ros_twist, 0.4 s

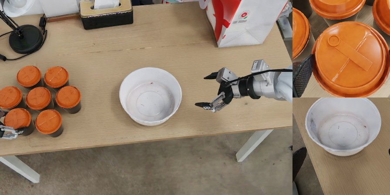R 567 -171 213, 37 67 -65, 88 -48 0, 97. L 603 453 84, 45 -46 -76, -71 -71 0, 86. Camera 175 54 1004, 44 -6 -89, -13 -99 0

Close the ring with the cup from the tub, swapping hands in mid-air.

right_twist: {linear: {x: 0.000, y: -0.004, z: 0.001}, angular: {x: 0.00, y: 0.00, z: -0.02}}
right_gripper: {position: 0.098}
left_twist: {linear: {x: -0.001, y: 0.000, z: -0.025}, angular: {x: 0.00, y: 0.00, z: 0.00}}
left_gripper: {position: 0.045}
